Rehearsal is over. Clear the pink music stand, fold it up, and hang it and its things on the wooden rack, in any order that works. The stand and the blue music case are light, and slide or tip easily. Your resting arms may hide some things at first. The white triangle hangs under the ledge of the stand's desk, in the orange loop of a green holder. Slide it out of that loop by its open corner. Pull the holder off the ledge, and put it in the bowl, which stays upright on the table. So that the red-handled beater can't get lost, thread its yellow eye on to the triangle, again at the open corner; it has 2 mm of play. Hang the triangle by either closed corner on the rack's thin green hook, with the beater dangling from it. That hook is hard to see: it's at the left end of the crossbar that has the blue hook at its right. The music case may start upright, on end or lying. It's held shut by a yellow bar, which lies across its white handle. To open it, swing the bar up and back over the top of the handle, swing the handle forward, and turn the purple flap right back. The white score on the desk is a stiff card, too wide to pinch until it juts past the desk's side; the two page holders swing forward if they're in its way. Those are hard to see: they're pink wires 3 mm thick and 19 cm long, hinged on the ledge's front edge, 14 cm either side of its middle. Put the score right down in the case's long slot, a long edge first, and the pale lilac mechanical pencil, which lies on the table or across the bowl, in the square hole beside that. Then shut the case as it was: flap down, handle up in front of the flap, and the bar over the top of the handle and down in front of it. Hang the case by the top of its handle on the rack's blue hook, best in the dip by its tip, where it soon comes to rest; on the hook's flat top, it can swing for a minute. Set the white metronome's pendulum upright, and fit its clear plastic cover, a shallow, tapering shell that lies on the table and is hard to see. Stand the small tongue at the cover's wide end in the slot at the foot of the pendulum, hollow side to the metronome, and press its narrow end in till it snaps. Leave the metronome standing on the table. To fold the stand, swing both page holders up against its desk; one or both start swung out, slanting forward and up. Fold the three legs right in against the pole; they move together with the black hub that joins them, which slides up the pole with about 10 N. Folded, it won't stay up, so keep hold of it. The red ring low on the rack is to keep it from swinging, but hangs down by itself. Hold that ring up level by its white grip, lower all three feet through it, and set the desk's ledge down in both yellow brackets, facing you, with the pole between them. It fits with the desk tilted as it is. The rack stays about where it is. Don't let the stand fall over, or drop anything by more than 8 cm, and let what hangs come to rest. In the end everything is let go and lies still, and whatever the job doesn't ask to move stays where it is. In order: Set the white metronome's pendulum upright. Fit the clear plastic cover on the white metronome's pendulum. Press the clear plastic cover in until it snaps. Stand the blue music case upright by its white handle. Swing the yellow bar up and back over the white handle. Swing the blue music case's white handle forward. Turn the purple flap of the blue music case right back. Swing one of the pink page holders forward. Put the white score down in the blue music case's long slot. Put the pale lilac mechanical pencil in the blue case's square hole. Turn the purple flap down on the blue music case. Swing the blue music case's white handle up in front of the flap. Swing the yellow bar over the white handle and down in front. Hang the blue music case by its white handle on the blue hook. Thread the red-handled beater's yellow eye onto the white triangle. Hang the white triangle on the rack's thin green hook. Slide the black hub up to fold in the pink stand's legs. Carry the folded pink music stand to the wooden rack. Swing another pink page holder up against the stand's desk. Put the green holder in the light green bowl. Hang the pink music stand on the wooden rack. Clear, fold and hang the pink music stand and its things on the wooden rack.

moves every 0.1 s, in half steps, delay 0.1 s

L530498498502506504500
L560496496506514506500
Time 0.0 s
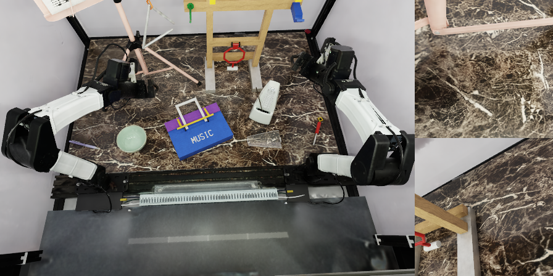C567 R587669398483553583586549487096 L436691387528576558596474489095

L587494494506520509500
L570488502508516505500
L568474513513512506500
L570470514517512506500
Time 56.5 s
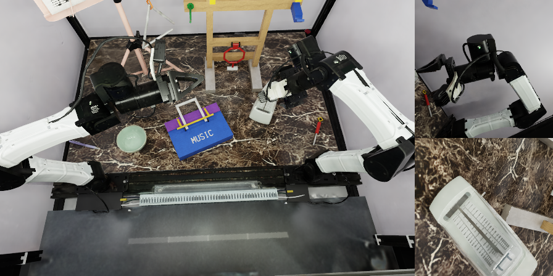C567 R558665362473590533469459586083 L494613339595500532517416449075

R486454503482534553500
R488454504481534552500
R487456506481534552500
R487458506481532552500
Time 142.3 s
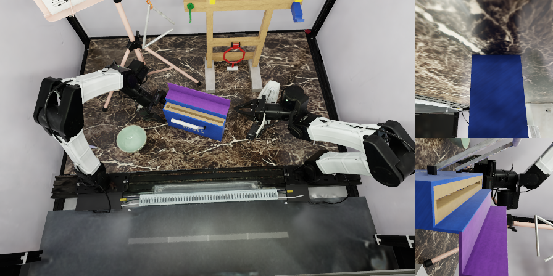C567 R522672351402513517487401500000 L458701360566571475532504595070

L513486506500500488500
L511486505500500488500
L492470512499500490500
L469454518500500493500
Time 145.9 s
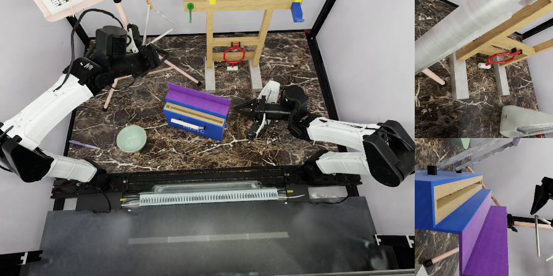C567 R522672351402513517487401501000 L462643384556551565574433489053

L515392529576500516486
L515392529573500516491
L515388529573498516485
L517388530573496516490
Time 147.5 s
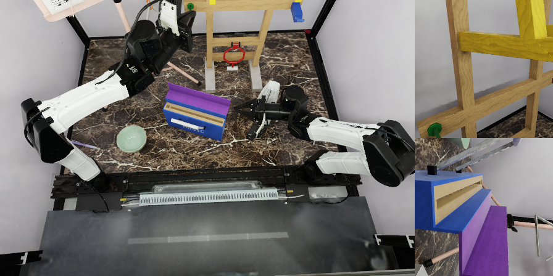C567 R522672351402513517487401501000 L489609393553492585585501447000

L468424498517488480500
L469430499516488482500
L472438499513490484500
L478452498510494488500
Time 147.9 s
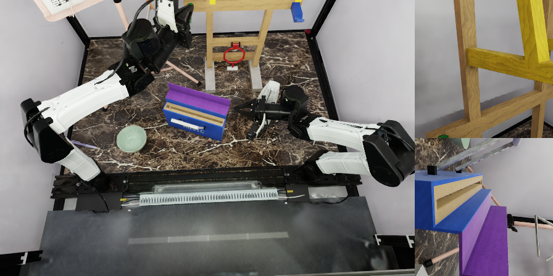C567 R522672351402513517487401501000 L487604394549485586587500450000

L485472497504496493500
L491488496
L495494497
L496496495
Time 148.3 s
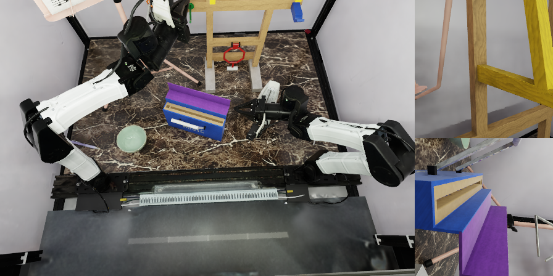C567 R522672351402513517487401501000 L485600394546481587588498453000

L498496496
hold
hold
L503508499
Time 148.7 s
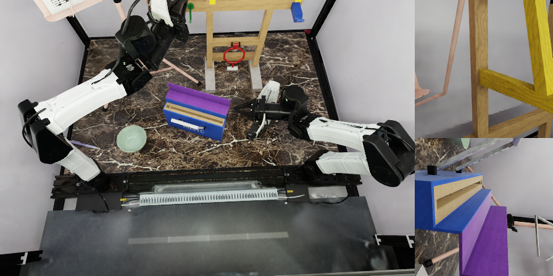C567 R522672351402513517487401501000 L484599393545479587588498453000

L503510502
L503508502
L503506502
L502504501
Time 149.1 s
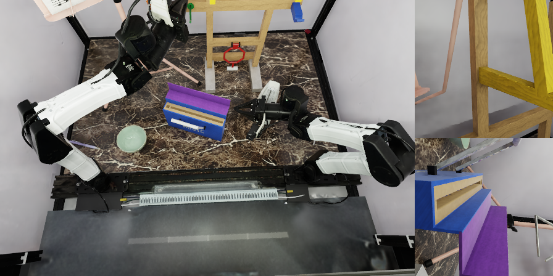C567 R522672351402513517487401501000 L485599393545481587588498453000

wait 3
L511498516
L517494532
L525490550
L534506562
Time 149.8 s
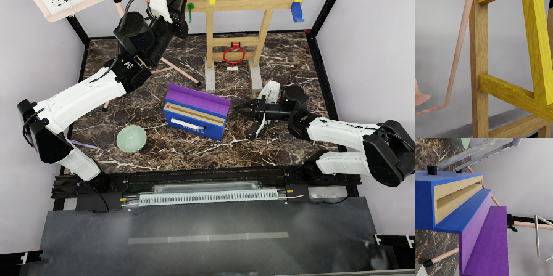C567 R522672351402513517487401501000 L484595394545478586588497453000

L542528568494502506500
L545536567493502507500
L521518549493502507500
L495496533494502506500
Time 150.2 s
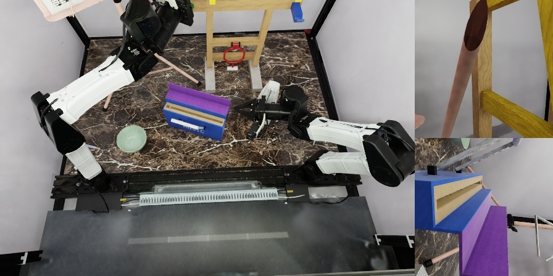C567 R522672351402513517487401501000 L488593402545477586588498453000

L474484521494500506500
L466472516493500503500
L462468514493502503500
L451460516
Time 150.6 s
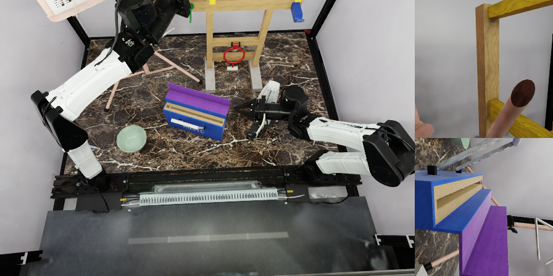C567 R522672351402513517487401501000 L486589405546479586588499452000

L441460521
L445470522
L452476523
L453478525
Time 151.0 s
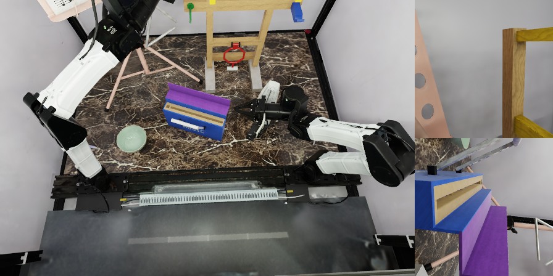C567 R522672351402513517487401501000 L477581409545479587589499454000

L457484527
L465496532
L476512537493504503500
L484520540493504503500
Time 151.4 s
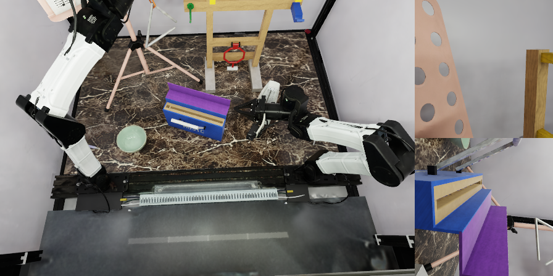C567 R522672351402513517487401501000 L467574411544477587589499454000

L488530547492504502500
L492538552491504503500
L491540554489502502500
L488536552491502503500
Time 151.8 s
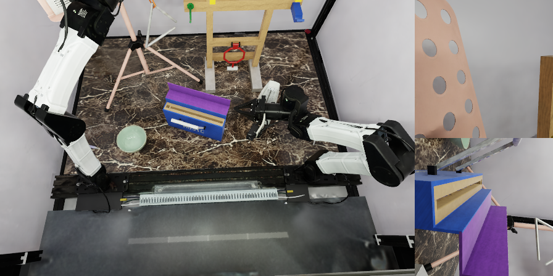C567 R522672351402513517487401501000 L462572414545476586589500454000

L496534540492502502500
L504532531492502502500
L507534507491502499500
L508534488491502499500
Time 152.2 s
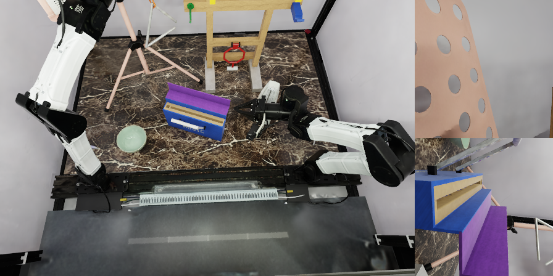C567 R522672351402513517487401501000 L459573417545477586589500454000

L504536472491502499500
L497520453
L493508448
L493500452
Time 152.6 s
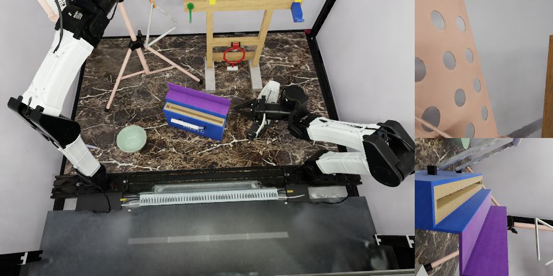C567 R522672351402513517487401501000 L459578414547483587588500453000

L496498459503500495500
L500502478
L501508487
L504512491
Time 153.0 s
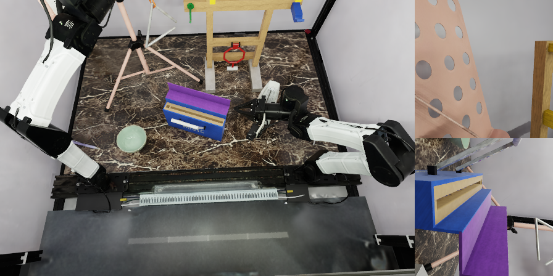C567 R522672351402513517487401501000 L457576407547480586588500452000

L505518489
L503512485
L502506482
L500504481
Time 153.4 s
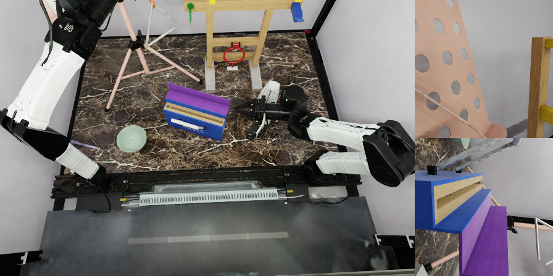C567 R522672351402513517487401501000 L457578405548482586587500452000

L502506489
L502508497
L505510503
L506514506
